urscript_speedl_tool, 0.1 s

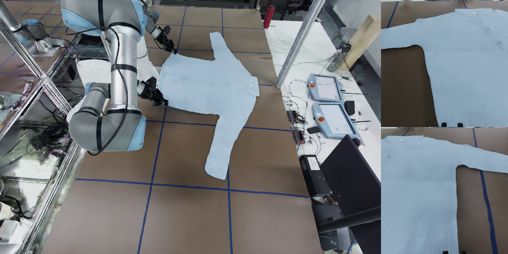R -154 896 821, 72 69 5, 2 4 -100, 11. L -116 893 1349, 70 69 -17, -21 -3 -98, 14. Camera 993, 0 82 58, 100 0 0

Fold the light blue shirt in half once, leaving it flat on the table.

speedl(in_tool([0.095, 0.012, -0.142, 0.12, -0.71, -0.03]), a=5) # right
rq_move(254) # right
speedl(in_tool([0.055, 0.036, -0.176, 0.01, -0.72, -0.15]), a=5) # left
rq_move(255) # left
